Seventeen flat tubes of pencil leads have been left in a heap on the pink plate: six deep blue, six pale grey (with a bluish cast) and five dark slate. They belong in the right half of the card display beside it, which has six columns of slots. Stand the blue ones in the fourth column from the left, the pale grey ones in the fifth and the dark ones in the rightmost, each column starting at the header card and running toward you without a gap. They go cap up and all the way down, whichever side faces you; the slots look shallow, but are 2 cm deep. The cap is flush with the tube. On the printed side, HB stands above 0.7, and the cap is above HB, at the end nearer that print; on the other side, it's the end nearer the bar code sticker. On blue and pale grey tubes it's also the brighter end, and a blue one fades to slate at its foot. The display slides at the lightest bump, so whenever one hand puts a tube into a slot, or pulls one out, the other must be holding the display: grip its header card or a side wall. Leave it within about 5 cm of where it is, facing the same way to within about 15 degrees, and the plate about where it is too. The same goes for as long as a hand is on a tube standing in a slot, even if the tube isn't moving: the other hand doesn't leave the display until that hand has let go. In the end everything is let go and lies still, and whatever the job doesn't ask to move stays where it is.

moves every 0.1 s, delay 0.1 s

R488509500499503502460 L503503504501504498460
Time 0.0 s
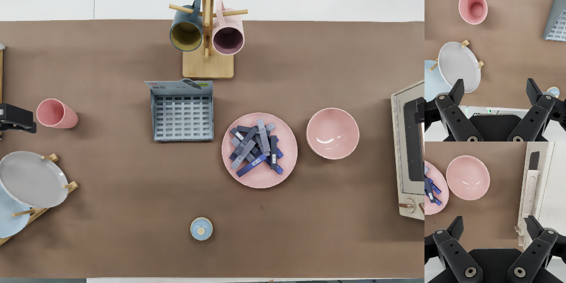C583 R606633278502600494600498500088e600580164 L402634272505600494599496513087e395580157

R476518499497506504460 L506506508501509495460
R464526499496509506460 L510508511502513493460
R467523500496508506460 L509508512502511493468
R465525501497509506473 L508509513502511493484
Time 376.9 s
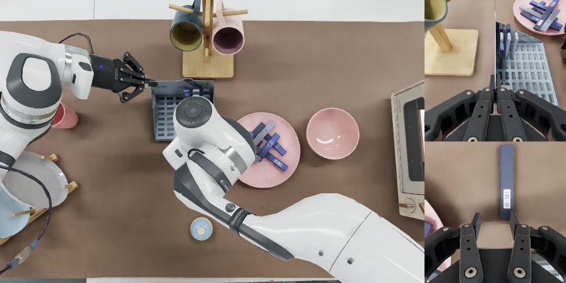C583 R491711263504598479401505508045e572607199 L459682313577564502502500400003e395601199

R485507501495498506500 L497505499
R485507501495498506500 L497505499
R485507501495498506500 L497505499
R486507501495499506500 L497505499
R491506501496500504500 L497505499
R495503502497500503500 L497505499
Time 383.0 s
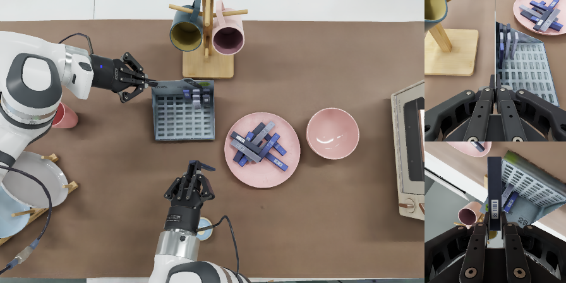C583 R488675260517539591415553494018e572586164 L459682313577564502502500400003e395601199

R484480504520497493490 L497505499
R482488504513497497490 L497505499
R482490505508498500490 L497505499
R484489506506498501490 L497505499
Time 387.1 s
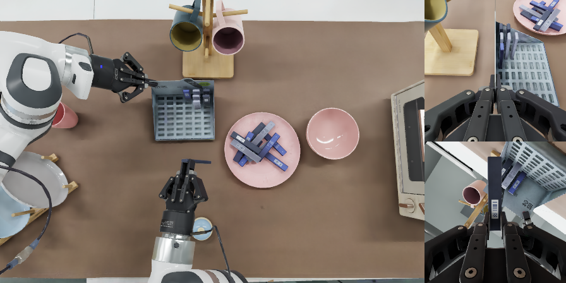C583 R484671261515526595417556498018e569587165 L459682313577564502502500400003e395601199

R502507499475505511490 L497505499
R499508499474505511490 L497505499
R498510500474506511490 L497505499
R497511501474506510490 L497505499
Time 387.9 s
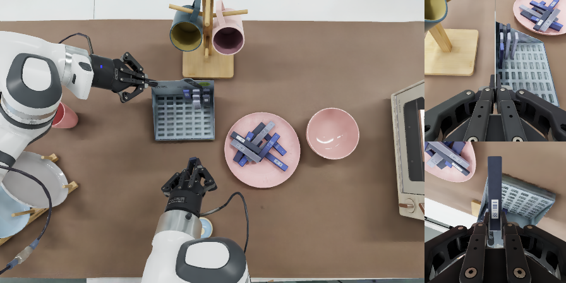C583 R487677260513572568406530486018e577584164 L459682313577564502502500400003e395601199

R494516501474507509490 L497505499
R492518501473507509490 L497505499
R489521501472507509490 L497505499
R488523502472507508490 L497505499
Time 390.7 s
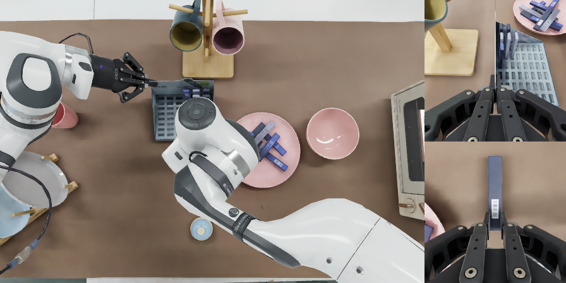C583 R490708261500598478400501508018e574604197 L459682313577564502502500400003e395601199

R491514496496499502490 L497505499
R491513496496499501490 L497505499
R491513496496499501490 L497505499
R491512496496499501490 L497505499
R491511496496499501490 L497505499
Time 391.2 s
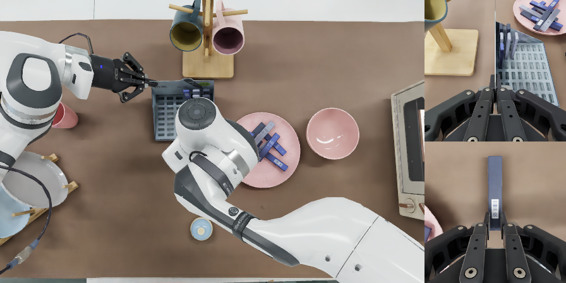C583 R490709261500598478400501508018e574605197 L459682313577564502502500400003e395601199

R491507498497499502490 L497505499
R492502499 L497505499
R495498500 L497505499
R499497501 L497505499
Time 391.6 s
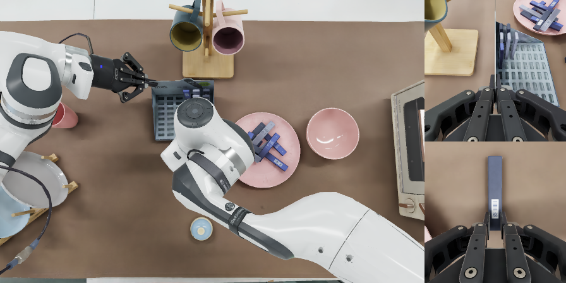C583 R487712260498597475400500507018e573607199 L459682313577564502502500400003e395601199

R501497500 L497505499
R503498499 L497505499
R503499498 L497505499
R503499498 L497505499
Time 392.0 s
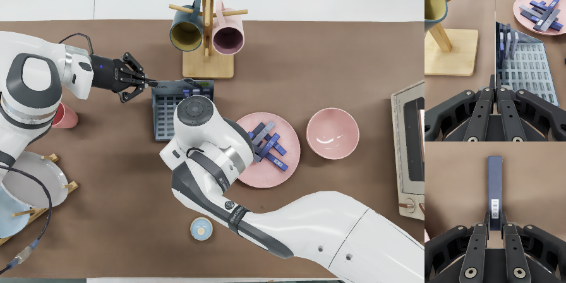C583 R487712260497597475400499507018e573607199 L459682313577564502502500400003e395601199

R503499499 L497505499
R502499499 L497505499
R502499499 L497505499
R502499500 L497505499
R502499500 L497505499
R502499500 L497505499
R502499500 L497505499
R502499500 L497505499
R502499500 L497505499
R502499500 L497505499
R501499499 L497505499
R501499499500500499527 L497505499
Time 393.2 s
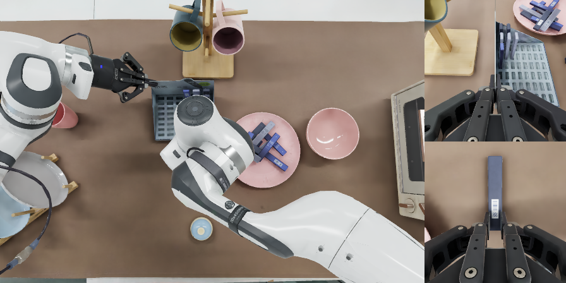C583 R487712260498597475400500507018e573607199 L459682313577564502502500400003e395601199

R501499499500500499527 L497505499
R501499499500500499527 L497505499
R500500500500500500520 L497505499
R500500500500500500507 L497505499
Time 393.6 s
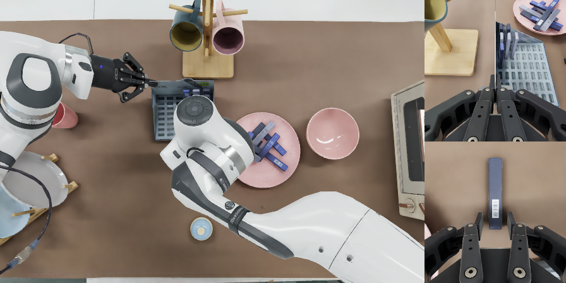C583 R487711260498597475400500507041e573607199 L459682313577564502502500400003e395601199

L497505499
L497505499
L497505499
L497505499
L497505499
L497505499
L497505499
R500495502 L497505499
R500490504 L497505499
R500492509 L497505499
R500495512 L497505499
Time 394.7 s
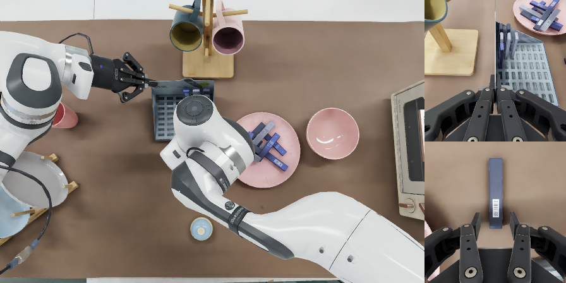C583 R488710260499597475400501507045e573607199 L459682313577564502502500400003e395601199

R500498511 L497505499
R499504508 L497505499
R497508505 L497505499
R496509504 L497505499
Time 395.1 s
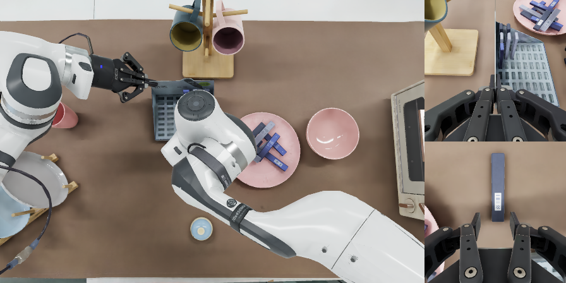C583 R489709262499597475400501508045e573607199 L459682313577564502502500400003e395601199

R496511503 L497505499
R496513503 L497505499
R496514504 L497505499
R496514504 L497505499
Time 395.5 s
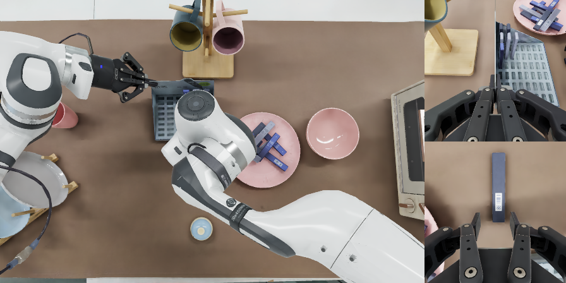C583 R489710262499597475400501507045e573607199 L459682313577564502502500400003e395601199

R495513504 L497505499
R495511505 L497505499
R494509505 L497505499
R494508505 L497505499
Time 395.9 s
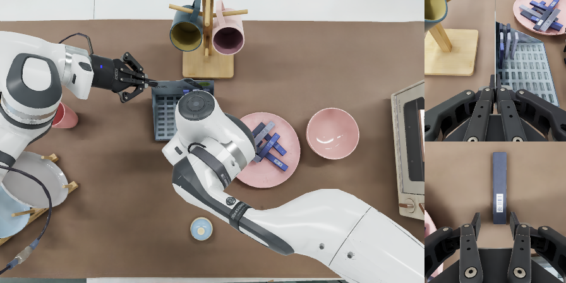C583 R489711262500597474400502507045e572608200 L459682313577564502502500400003e395601199

R494508505 L497505499
R495507506 L497505499
R496506505 L497505499
R497503505 L497505499
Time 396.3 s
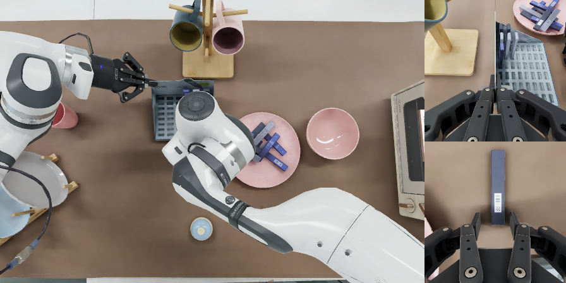C583 R488713262499597474400501507045e572609200 L459682313577564502502500400003e395601199

R498500504 L497505499
R499499502 L497505499
L497505499
L497505499
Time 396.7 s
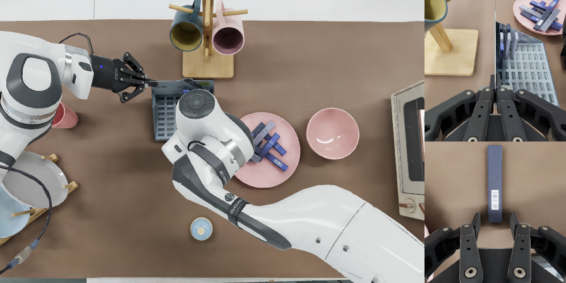C583 R488713263498597474400500508045e572610201 L459682313577564502502500400003e395601199

L497505499
L497505499
L497505499
L497505499
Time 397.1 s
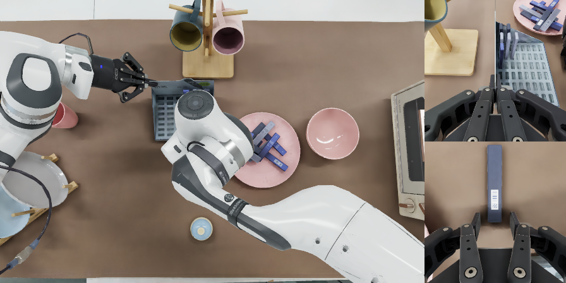C583 R487713263498597475400500507045e572610201 L459682313577564502502500400003e395601199

L497505499
L497505499
L497505499
R503492500 L497505499
R504483500 L497505499
R515470501500502500500 L497505499
R526458502501504499500 L497505499
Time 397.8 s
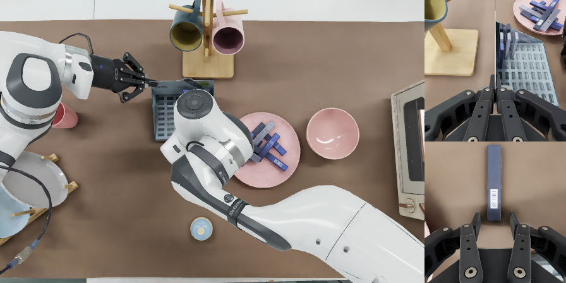C583 R487712264498597475400500507045e572609201 L459682313577564502502500400003e395601199

R539457502502506499500 L497505499
R547459500503507499500 L497505499
R551465494503508499500 L497505499
R553473489502509499500 L497505499
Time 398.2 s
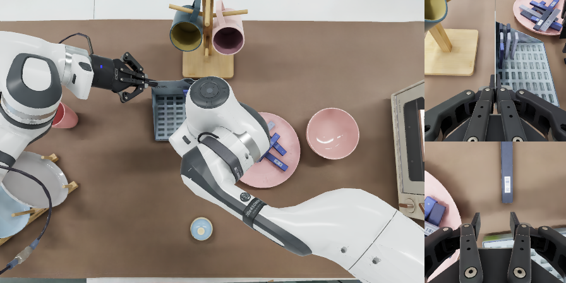C583 R495701269498598478401500511045e577604198 L459682313577564502502500400003e395601199

R553478487502509500500 L497505499
R552481488502510501500 L497505499
R553484489503510502500 L497505499
R554486490503510503500 L497505499
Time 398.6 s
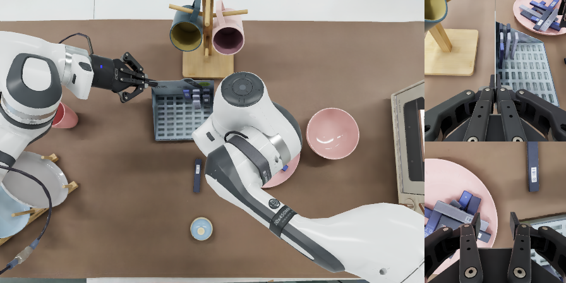C583 R509695270498598481402502518045e583596192 L459682313577564502502500400003e395601199

R554487491503509503500 L497505499
R555489491503509503500 L497505499
R555489492504509503500 L497505499
R555490492504509503500 L497505499
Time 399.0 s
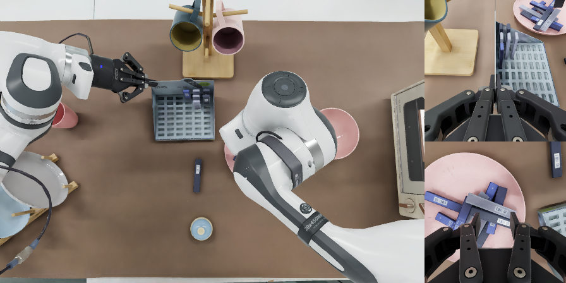C583 R524691272497599484404501526045e589590185 L459682313577564502502500400003e395601199

R556491492504510503500 L497505499
R556491492504510503500 L497505499
R552492492504509503500 L497505499
R540493491504507503500 L497505499
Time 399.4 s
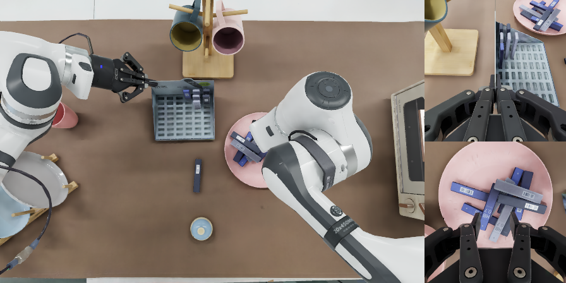C583 R539690273495599488406500534045e592586178 L459682313577564502502500400003e395601199

R533494490504507504500 L497505499
R528495490503506504500 L497505499
R527495491503506504500 L497505499
R526495491503505504500 L497505499
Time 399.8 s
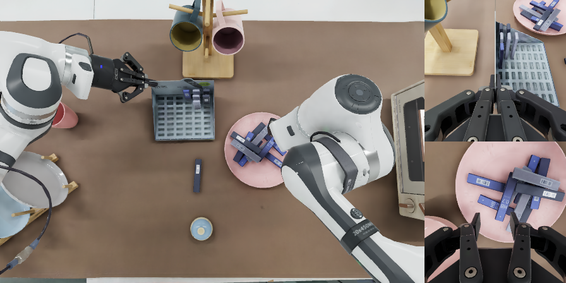C583 R548689274495599491408499539045e594584174 L459682313577564502502500400003e395601199

R522495491503505504500 L497505499
R519495490502504504500 L497505499
R517495490502504503500 L497505499
R516494491502504503500 L497505499
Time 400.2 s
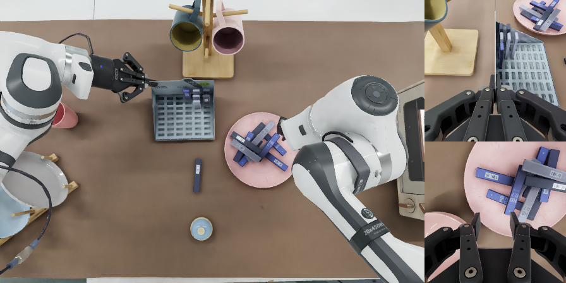C583 R553689275494599492409498541045e594583172 L459682313577564502502500400003e395601199

R516495491502504504500 L497505499
R515495491503504504500 L497505499
R513495490502503504500 L497505499
R510495490502503504500 L497505499
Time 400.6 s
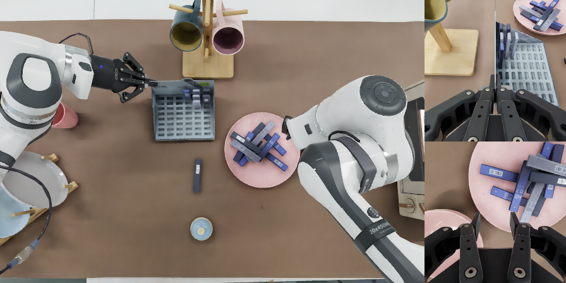C583 R556689275494600492410498543045e595583171 L459682313577564502502500400003e395601199

R507495489502503504500 L497505499
R506495489502502503500 L497505499
R506495489502502503500 L497505499
R506495490502502503500 L497505499
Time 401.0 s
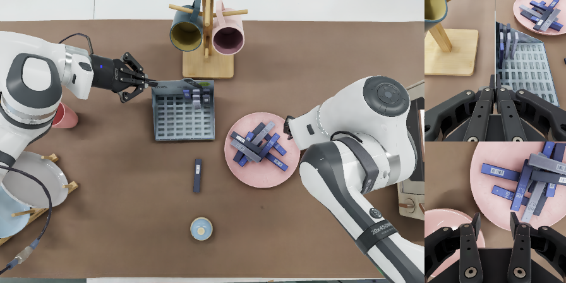C583 R556688275494600493410497543045e595583171 L459682313577564502502500400003e395601199

R506496490501502503500 L497505499
R505497491 L497505499
R503499493 L497505499
R500500497 L497505499
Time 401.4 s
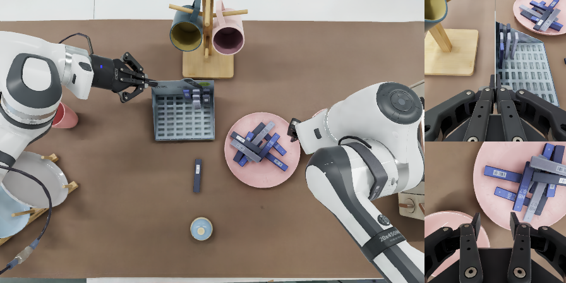C583 R558687273491599494411495544045e595581167 L459682313577564502502500400003e395601199

R499501500 L497505499
R498502502 L497505499
R498502502 L497505499
R498502502 L497505499
R498502503 L497505499
R498502503 L497505499
R498502503 L497505499
R498502503 L497505499
R498502503 L497505499
R498501503 L497505499
R498501503 L497505499
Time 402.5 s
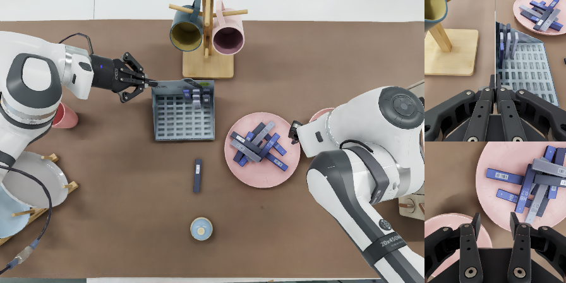C583 R558687272491599494411494545045e595581166 L459682313577564502502500400003e395601199

R498500503 L497505499
R498499502 L497505499
R499498502 L497505499
L497505499
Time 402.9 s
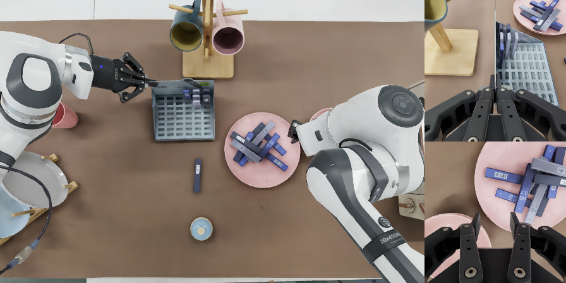C583 R558688272491599494411494545045e595581167 L459682313577564502502500400003e395601199

L497505499
L497505499
L497505499
L497505499
R485500496500498499487 L497505499
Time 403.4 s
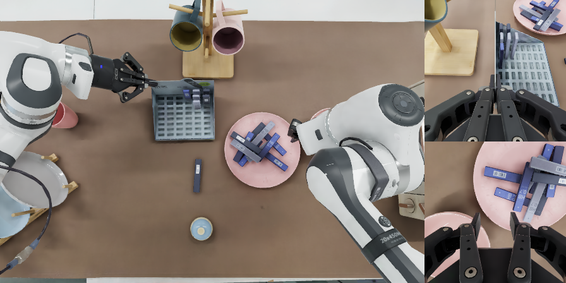C583 R558687273490599494411494545045e595581167 L459682313577564502502500400003e395601199

R470501494499495499487 L497505499
R458501493499493498487 L497505499
R467501495499495498500 L497505499
R468501496499496497500 L497505499
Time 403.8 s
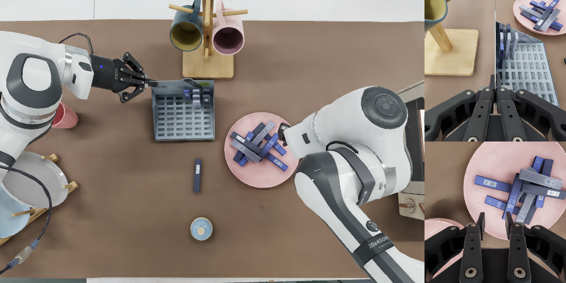C583 R549687271490599494408493539032e593582168 L459682313577564502502500400003e395601199

R468501497499496496500 L497505499
R463501497499496496500 L497505499
R473502499500497495500 L497505499
R471503499500497495500 L497505499
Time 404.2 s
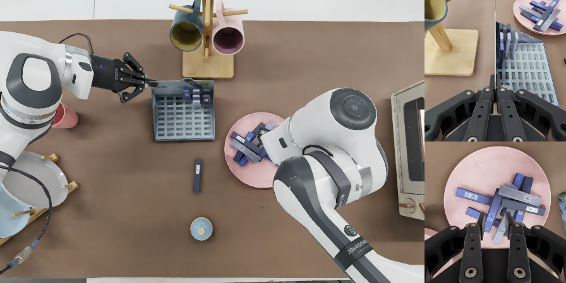C583 R537687269489599492406493533032e592583170 L459682313577564502502500400003e395601199

R470503499500496495500 L497505499
R463503498499495495500 L497505499
R473503500500497495500 L497505499
R471504500500497495500 L497505499
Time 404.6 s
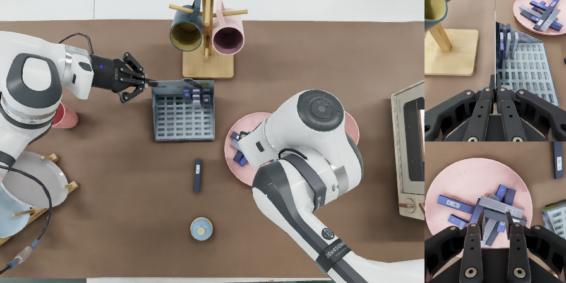C583 R526688267490599490404493527032e590584174 L459682313577564502502500400003e395601199

R469504501500497494500 L497505499
R463505499500496494500 L497505499
R471504501500497495500 L497505499
R469505501500497495500 L497505499
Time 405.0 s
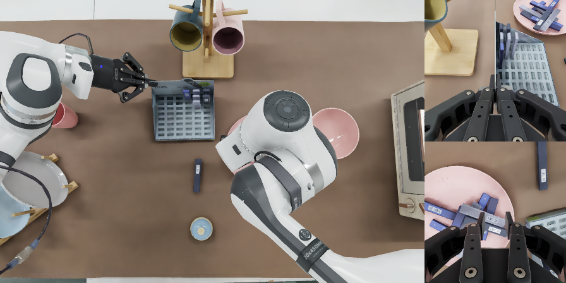C583 R516688266492599488402495521032e587587179 L459682313577564502502500400003e395601199

R468506501500496495500 L497505499
R462507501501495495500 L497505499
R471506501501497495500 L497505499
R469509501501497495500 L497505499
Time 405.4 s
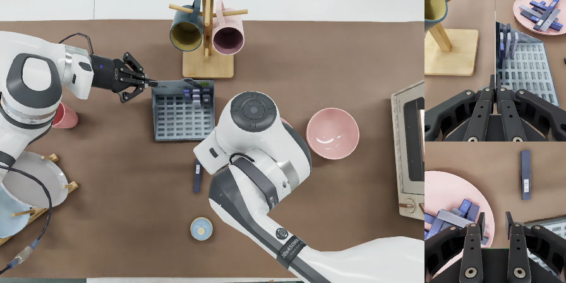C583 R505690264494599487401496515032e584591184 L459682313577564502502500400003e395601199

R468511501501497495500 L497505499
R462512501501496495500 L497505499
R464523501501496496500 L497505499
R469532502501497496500 L497505499
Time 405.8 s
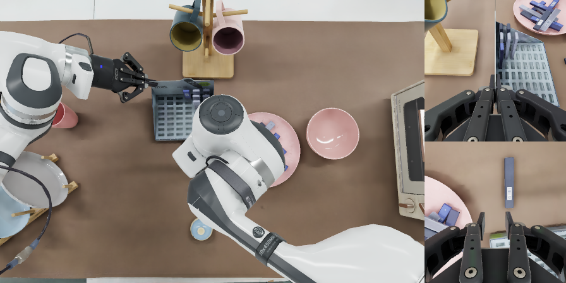C583 R494692263495599485400497509032e579595189 L459682313577564502502500400003e395601199

R481530504501499496500 L497505499
R490531507502500496500 L497505499
R496528509503501497500 L497505499
R498523509504502497500 L497505499
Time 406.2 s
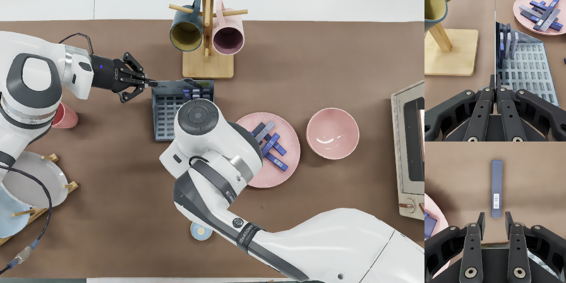C583 R488702261497598482400498506032e575601194 L459682313577564502502500400003e395601199

R499520508505502497500 L497505499
R500518507505502497500 L497505499
R501516506505502497500 L497505499
R502512505505502496500 L497505499
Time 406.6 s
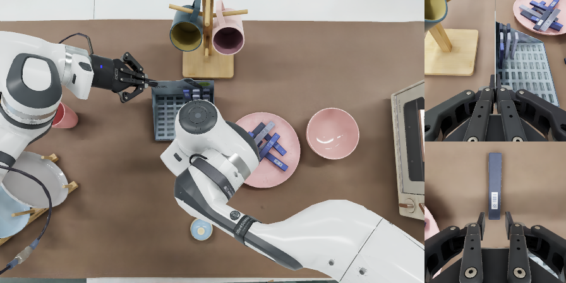C583 R487707262496598482400497506032e575604197 L459682313577564502502500400003e395601199

R502511505505502496500 L497505499
R502511504505502496500 L497505499
R502512505505502496500 L497505499
R503510505505502496500 L497505499
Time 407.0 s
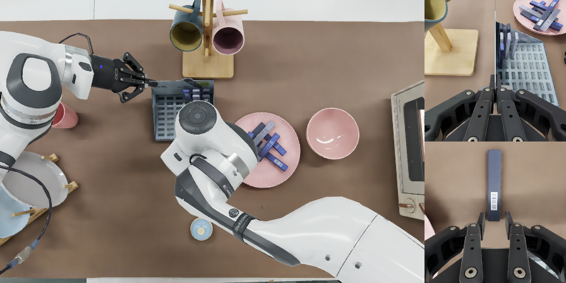C583 R487710262496598482400497506032e574605198 L459682313577564502502500400003e395601199

R503511505505502496500 L497505499
R503512505505502497500 L497505499
R503510504505502497500 L497505499
R503508504505502496500 L497505499
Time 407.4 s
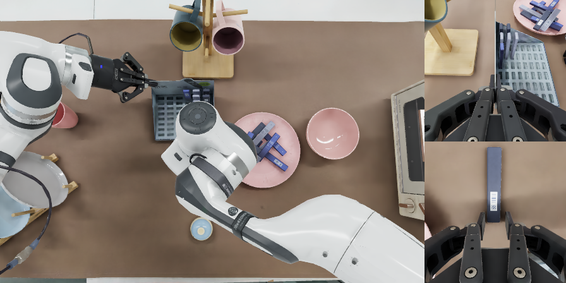C583 R487712262496598482400497506032e574606198 L459682313577564502502500400003e395601199

R504506503505501496500 L497505499
R504505504505501496500 L497505499
R504504504505501496500 L497505499
R504504504505502496500 L497505499
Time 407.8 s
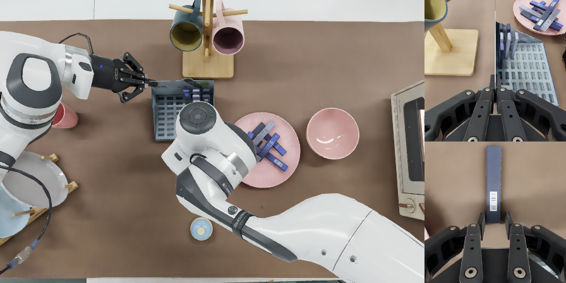C583 R487713263497598482400498506032e574606199 L459682313577564502502500400003e395601199

R502503502505502497500 L497505499
R502502500503501498500 L497505499
R503502499 L497505499
R504502499 L497505499
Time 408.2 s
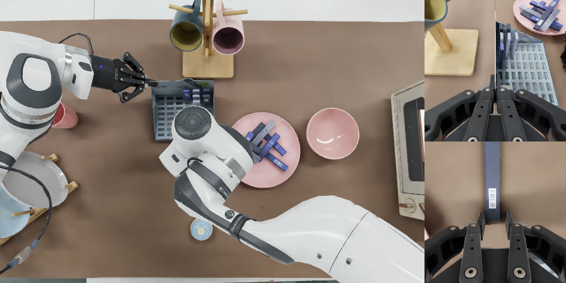C583 R487713264499599486400500507032e573606198 L459682313577564502502500400003e395601199

R504501499 L497505499
R504501499 L497505499
R504501499 L497505499
R504501499 L497505499
R504501499 L497505499
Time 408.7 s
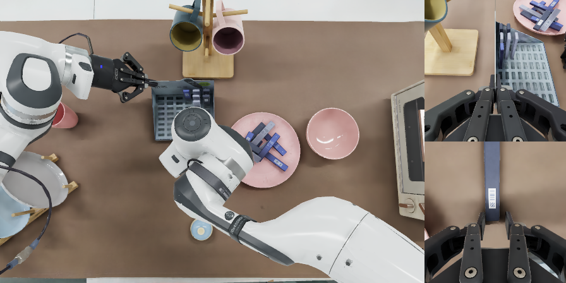C583 R487713264499599486400500507032e573606198 L459682313577564502502500400003e395601199

R504501499 L497505499
R503501499 L497505499
R502501499 L497505499
R502501499 L497505499
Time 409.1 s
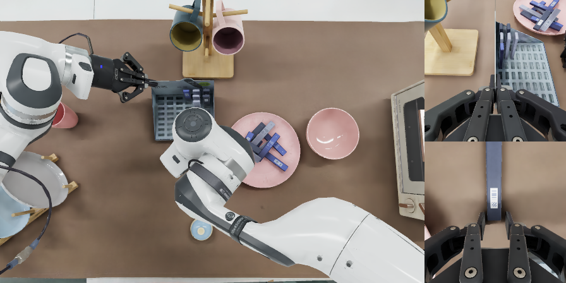C583 R487713264499599487400500507032e573605198 L459682313577564502502500400003e395601199

R502501499 L497505499
R502501499500500500469 L497505499
R502501499500500500469 L497505499
R501501499500500500469 L497505499
R498502498499500500483 L497505499
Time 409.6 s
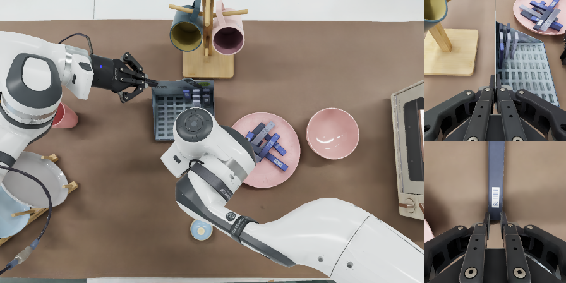C583 R488713264500599487400501508018e573605197 L459682313577564502502500400003e395601199

R498502498499500500483 L497505499
R498502498499500500483 L497505499
R498502498 L497505499
R498502498 L497505499
R498502498 L497505499
R498502498 L497505499
R498492498 L497505499
R498481498 L497505499
R498464498502498500490 L497505499
R497446498505497500490 L497505499
R496441498513494499490 L497505499
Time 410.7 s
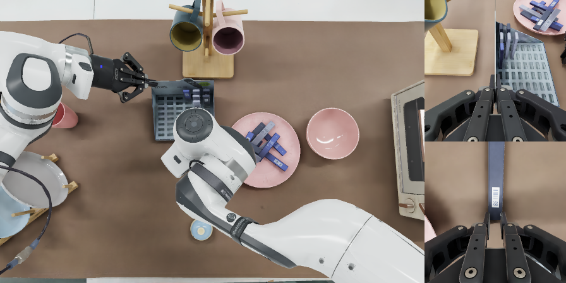C583 R488711264500599488400501507018e574604196 L459682313577564502502500400003e395601199

R497443496519492497490 L497505499
R498453494523491496490 L497505499
R497461492525491496490 L497505499
R497467493525491495490 L497505499
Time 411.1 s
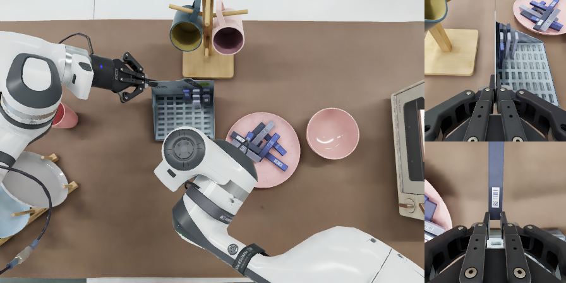C583 R487698265503600506400503500018e575596188 L459682313577564502502500400003e395601199

R498470495525491495490 L497505499
R498470497525491495490 L497505499
R498470499526491494490 L497505499
R498469499526492494490 L497505499
